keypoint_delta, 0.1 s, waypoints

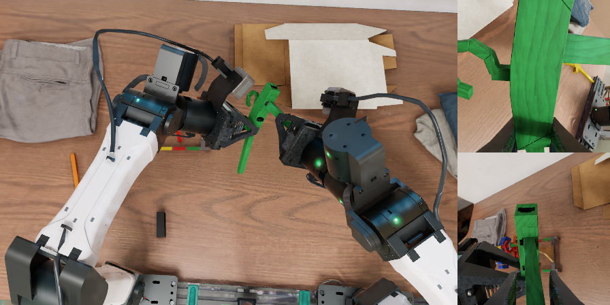R 95 609 241, -43 52 74, 79 61 3, 23. L 35 668 254, 82 57 4, 43 -56 -71, 21. Camera 921, 0 96 30, 100 0 0

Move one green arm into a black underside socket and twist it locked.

R503495497495495502501501503 L498505505490515514501498492
